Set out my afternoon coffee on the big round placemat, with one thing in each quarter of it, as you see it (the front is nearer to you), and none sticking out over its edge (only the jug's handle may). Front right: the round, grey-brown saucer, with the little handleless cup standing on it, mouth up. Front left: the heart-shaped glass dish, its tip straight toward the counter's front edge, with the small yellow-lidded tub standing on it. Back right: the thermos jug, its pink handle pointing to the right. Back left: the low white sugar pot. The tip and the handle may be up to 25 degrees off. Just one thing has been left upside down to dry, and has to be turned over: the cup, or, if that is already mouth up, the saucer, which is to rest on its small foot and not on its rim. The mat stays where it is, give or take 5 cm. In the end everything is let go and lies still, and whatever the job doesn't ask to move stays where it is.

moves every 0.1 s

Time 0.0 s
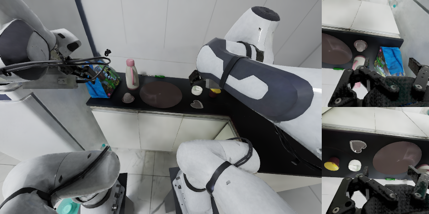C545 R555583375494589546401498490088e555536226 L418579358495588548401501488088e447538211

R504506509498501500500 L503501512500504500500
R508511518497501500500 L506501524500508500500
R512514526496501500500 L508502533501510499500
R511513525496501499500 L507501532501510499500
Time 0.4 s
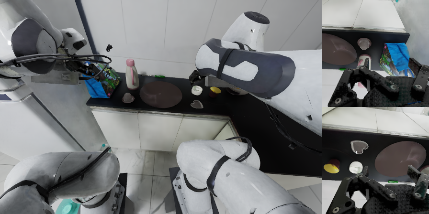C545 R558588382494591542400498491088e555528235 L421580368500587549400500499088e442531218

R511512522496501499500 L506501528501510499500
R510512522497501500500 L506501529500510499500
R511512523497501500500 L507501531500509499500
R510512523496501500500 L507501531501509499500
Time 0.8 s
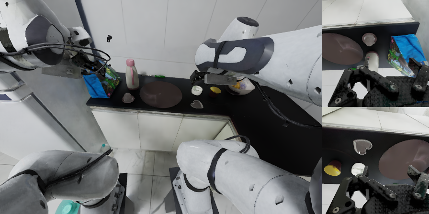C545 R562593391496593537400498493088e555520248 L424581380507587549401501513088e435523229

R509512523496501500500 L506501529501510499500
R510513524496501500500 L506501529501510499500
R510513523497501500500 L507500530500510499500
R510512523496501500500 L507501531500509499500
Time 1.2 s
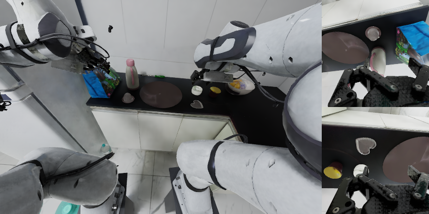C545 R566598399497595532400498495088e555514261 L426581390514587548403501526088e430518240

R510512523496501500500 L506501530500509499500
R509512524496501500500 L506501530501510499500
R509513523496501500500 L507501530501510499500
R509513523497501500500 L506501530501510499500
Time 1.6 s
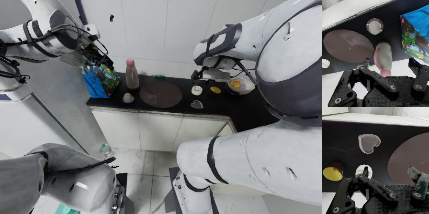C545 R570604408498596527400498497088e555511276 L429582402521586546408501539088e427514253

R510513523497501500500 L507501530500510499500
R509512524496501500500 L507501530500509499500
R510512524496501500500 L506501530500509499500
R509512523496500500500 L507502530501510499500
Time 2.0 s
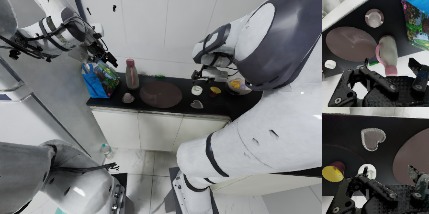C545 R575610418499598521400499499088e555511292 L433583415529586543416501553088e428512270

R510513522496501500500 L506501530501510499500
R509513522496501500500 L506501530500510500500
R509513523496501500500 L506501530500510500500
R509513523496501500500 L506500530500509499500
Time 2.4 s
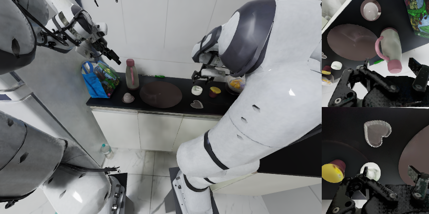C545 R579616427499599516400499500088e555513306 L435583427534585539424501565088e435512285

R510512523496501500500 L506501530501509499500
R511512523496501500500 L507501530501510499500
R511512522496501500500 L507501530500510499500
R510512523496501500500 L506501530500510499500
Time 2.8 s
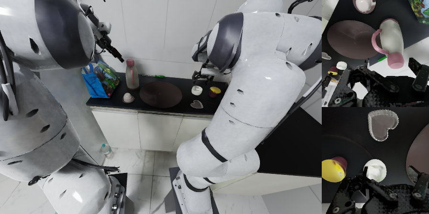C545 R583621436500599510400500502088e555518319 L439584439540585534434501575088e445516301

R509513523496501501500 L505499530501510500500
R510513523496501501500 L506500529501509499500
R510511521496501500500 L506501527500508499500
R507509518497501500500 L505501523500508499500
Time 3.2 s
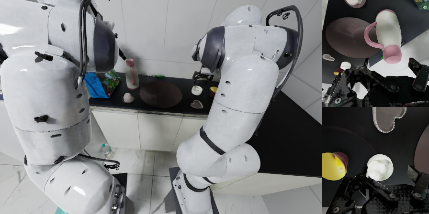C545 R587627445500600505400500504088e555524331 L441585450545584530445500583088e449523316

R504507514497501500500 L504499519500506500500
R503504508 L502499510500503500500
R503503507 L502500508500503500500
R502503507499500500500 L503500509500503499500
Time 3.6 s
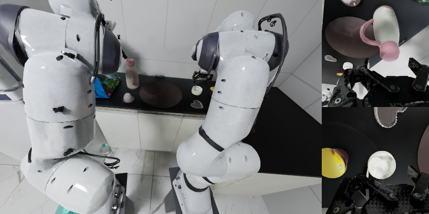C545 R589628448500600503400500505088e556528336 L442585454546584527449500586088e449527322

R504505508 L502500511500503499500
R503505508498500500500 L502501509500503500500
R502503506 L502500507
R502502506 L502500508500502499500
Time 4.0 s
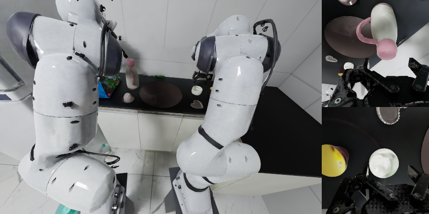C545 R590630451501600501400501505088e556531339 L443585458547584526452500588088e448531326

R502503506499501501500 L502501509500503499500
R502503504 L500501506
R501501503 L501499503
hold
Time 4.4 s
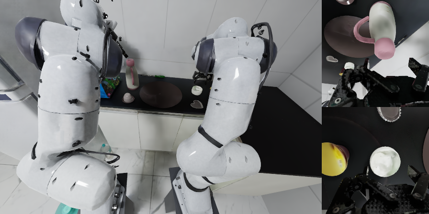C545 R591631452500600500400500505088e557532341 L443585459548584524455500589088e447533329

hold
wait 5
R499510493 L508506504
R498520486 L516513508
R499527484 L518519511
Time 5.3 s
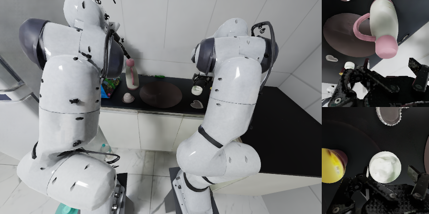C545 R590636449500600499400500506088e557532341 L448588461549584524455501589088e448534330

R499525487 L515521510
R499525493 L506522504
R499527498 L501525501
R500530501 L499523501
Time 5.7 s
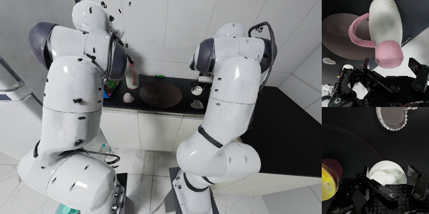C545 R590645446500600499400500506088e557532341 L451597463549584524455501589088e450536331

R501530502 L500519501
R501517508 L501509501501500501460
R501506515 L500504501501500500460
R500499512500500500460 L500500501500500500460
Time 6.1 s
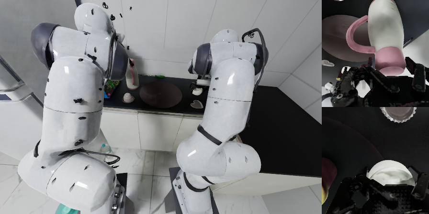C545 R590653449500600500400500505087e557537346 L451601463549584525454500589070e451536331

R500501504500500500460 L499502500500500500460
R501501500500500500460 L499502500500500500460
R500502501500500500460 L499503500500500501460
R500501501500500500460 L500500500500500501460
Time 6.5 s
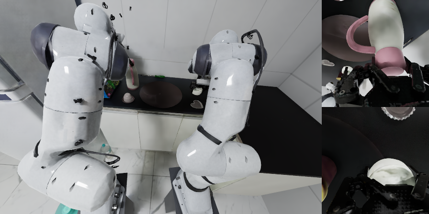C545 R590653450500600500400500506085e557538346 L451601463549584524454501589062e451536331

R500501502500500500460 L500497500500500501460
R501499501 L499489500
R501497501 L499483500
R500496501 L499479500
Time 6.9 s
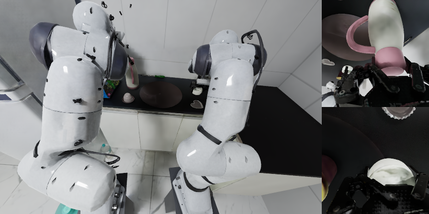C545 R590653450500600500400500506085e557538346 L451598463548584524454500589062e450535331

R500496500 L499488500
R500494500 L500496501
R500492500
R500490499 L500497501
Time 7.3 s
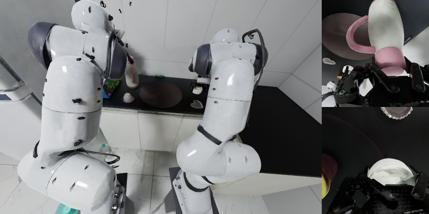C545 R590650451499600500400499505085e557537346 L451596463548584524455501589062e450535331

R501491499 L499497501
R501492499 L499497501
R501493500 L499498500
R501494500
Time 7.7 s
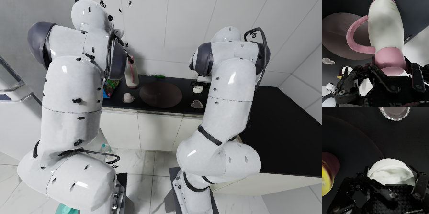C545 R590648450499600500400499505085e557536345 L451596463548584524454500589062e450535331

R501497500
hold
hold
hold
hold
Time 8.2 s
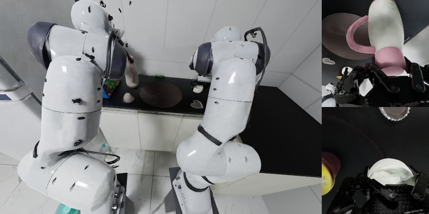C545 R590647450499600500400500506085e557536345 L451596463548584524454500589062e450535331

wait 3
R488499501
R476499502
R468500503
R472500502
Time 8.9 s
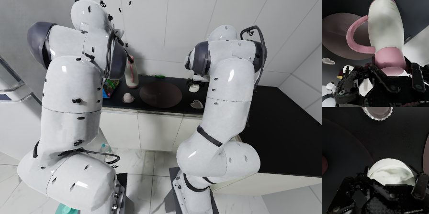C545 R580647452500600499400500505085e554535344 L451596463548584524454500589062e450535331

R475500503
R473500503
R471500503
R473501502
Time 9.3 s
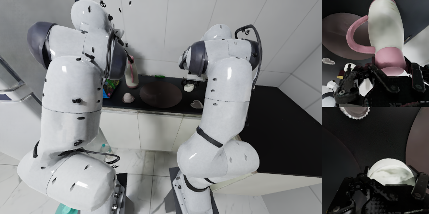C545 R569647453500600499400500505085e550535344 L451596463548584524454500589062e450535331

R474500503
R473500503
R472500504
R473499504
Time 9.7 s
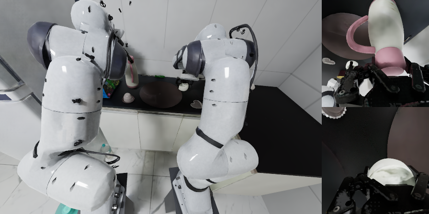C545 R559647454500600500400500505085e547535344 L451596463548584524454500589062e450535331

R473500504
R473501504
R472501504
R473500504
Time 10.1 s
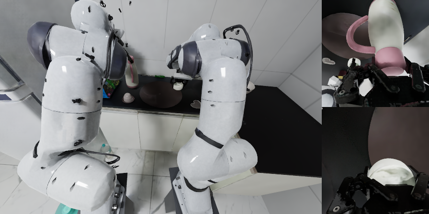C545 R547647455500600500400500505085e544535344 L451596463548584524454500589062e450535331

R473500504
R473501504
R473501504
R473500504
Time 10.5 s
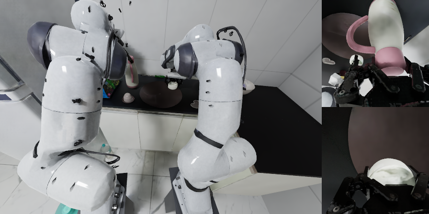C545 R534647457500600500400500505085e539537345 L451596463548584524454500589062e450535331

R473500504
R472500504
R472501504
R472500505
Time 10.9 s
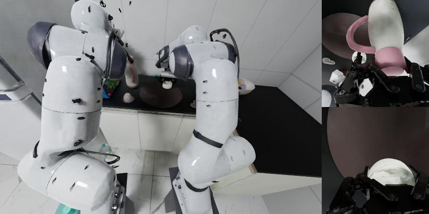C545 R523646458500600500400500505085e536539346 L451596463548584524454500589062e450535331

R473500505
R473500504
R473501504
R472501504
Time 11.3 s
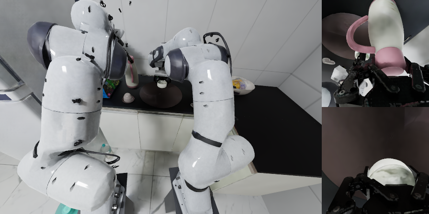C545 R510646459500600500400500505085e532542347 L451596463548584524454500589062e450535331

R472501505
R472500504
R474500504
R477500504
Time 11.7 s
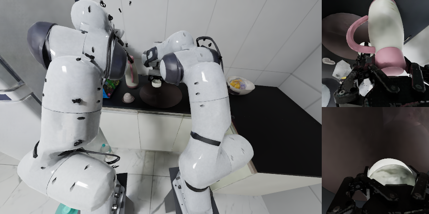C545 R499646461500600500400500505085e528546349 L451596463548584524454500589062e450535331

R484501504
R489505503
R492508502
R492508501
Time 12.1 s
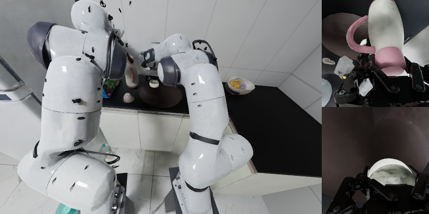C545 R494648461500600499400500506085e526549350 L451596463548584524454500589062e450535331

R492506502
R495504502
R498506502
R500507502
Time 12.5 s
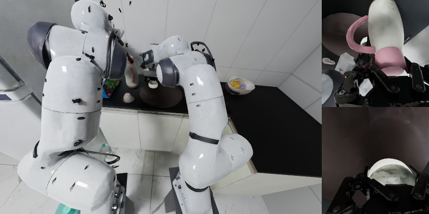C545 R492650461500600500400500506085e525550351 L451596463548584524454500589062e450535331

R500508502
R499507501
R499504501
hold
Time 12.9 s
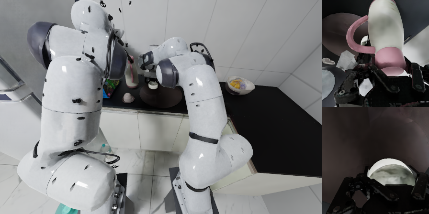C545 R492652462500600500400500505085e525551352 L451596463548584524454500589062e450535331

hold
hold
R500501500500500500514
R499501500
R499487494
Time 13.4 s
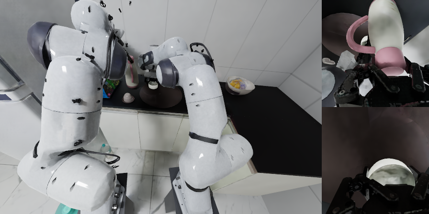C545 R492652462500600500400500506088e525550351 L451596463548584524454500589062e450535331

R499474490
R507465486
R514468486
R514482491
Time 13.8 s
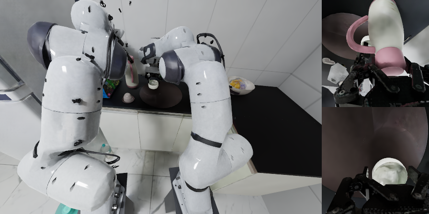C545 R495639458500600500400500506088e528542346 L451596463548584524454500589062e450535331

R517494491500501500500
R522502489500502500500
R525503488 L510488501500495500490
R520500489500501500500 L519477502500490500490
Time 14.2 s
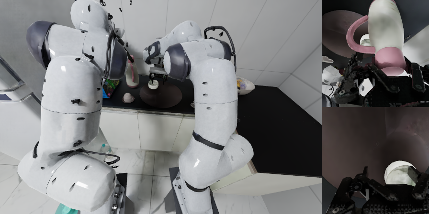C545 R504638454500600500400500508088e531537342 L453593463547584527450500587062e451534330

R515501491 L526470501500488500490
R509502495 L514485499500493500490
R512501494500501500500 L512489500500493501490
R516500492 L518485502500489500490
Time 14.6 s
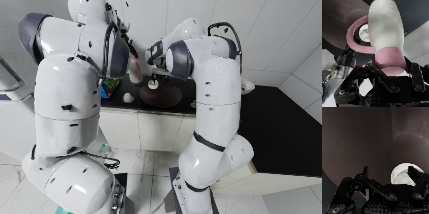C545 R508639451500600500400500510088e533534340 L460585464543584533439500579062e454530324

R520501490500502500500 L529475502500487500490
R522501489 L527482500500489500490
R524501488500502500500 L520491501500490502490
R527501487 L524494502500489501490
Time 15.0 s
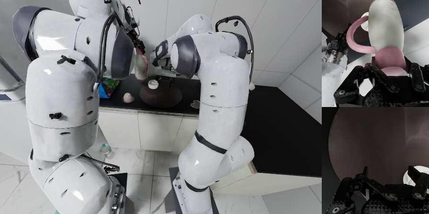C545 R518639447500600500401500513088e536530337 L472578464537584540427500568062e459526319

R528501487500502500500 L528494502500489501490
R526502487 L526497502500490500490
R526501487500502500500 L524499502500490501490
R527501487 L526499501500491501490
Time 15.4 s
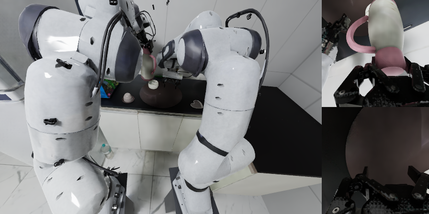C545 R529639442500600500401500516088e540526333 L484576465531584545417500556062e463526316

R527501487500502500500 L527499502500491501490
R526501487 L526500503500490500490
R526501487500502500500 L525500504500490501490
R526501487 L527500503501490501490
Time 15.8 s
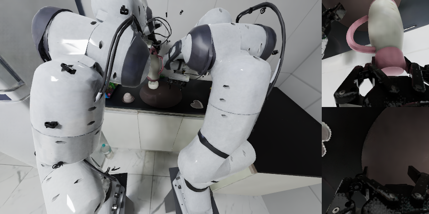C545 R539639438500600500402501519088e543523329 L494576465526584548411501546062e468526315

R527501487500502500500 L527499503500490501490
R527501487 L525500504500490501490
R527501486500502500500 L525501505500490501490
R526501487 L526503504501490501490
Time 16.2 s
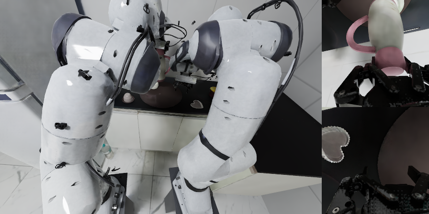C545 R550640433500600499402501522088e546521326 L505577465519584551405501532062e474529315

R526501487500502500500 L526505503501490502490
R526501487 L525508504500490502490
R527501487500502500500 L524509504500489501490
R526501487 L522513504500490501490
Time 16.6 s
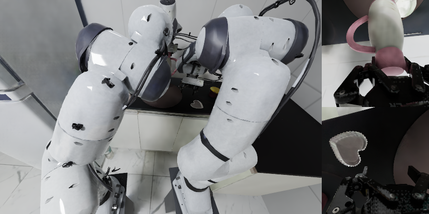C545 R563640427501600499403501525088e549519322 L518581466509584553401501516062e482534316

R526501487500502501500 L521515503501490501490
R526501487 L518518503501490501490
R526501487501502500500 L517519504501490501490
R525501487 L517519504500490501490
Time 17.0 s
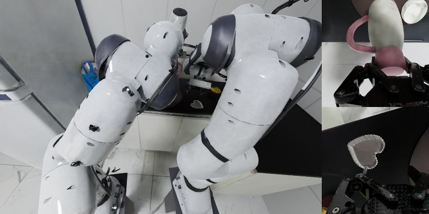C545 R574640422500600500404500528088e552518320 L526589466502584554400501502062e489540317

R522502488500501500500 L515517504500491502490
R516501492 L509510503501495502490
R512501494500501501500 L504508502501497501490
R510501494 L501509501
